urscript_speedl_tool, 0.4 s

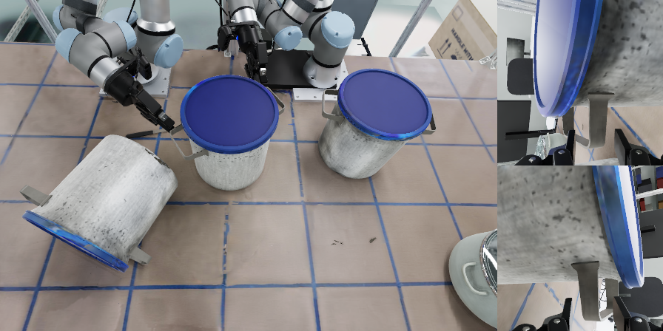R -175 577 443, 78 37 -50, 22 -91 -34, 41. L 69 575 611, 25 38 -89, -22 92 33, 40. Camera 795, 5 87 49, 100 -6 0

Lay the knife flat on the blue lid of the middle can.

speedl(in_tool([0.005, 0.014, -0.021, 0.03, -0.01, 0.04]), a=5) # right
rq_move(139) # right
speedl(in_tool([-0.015, -0.045, -0.011, 0.00, 0.00, 0.00]), a=5) # left
rq_move(197) # left
